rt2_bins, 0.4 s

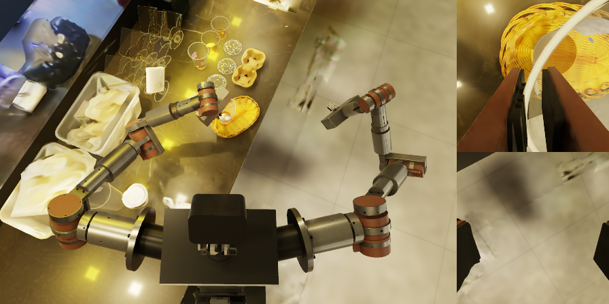R 466 -449 157, 28 3 -96, 61 -78 16, 72. L 467 27 162, 12 -10 -99, 74 -65 15, 9. Camera -39 -21 1270, 30 0 -95, 1 -100 0

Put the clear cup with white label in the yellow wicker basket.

0 128 128 128 128 128 128 0 127 128 124 128 128 129 228
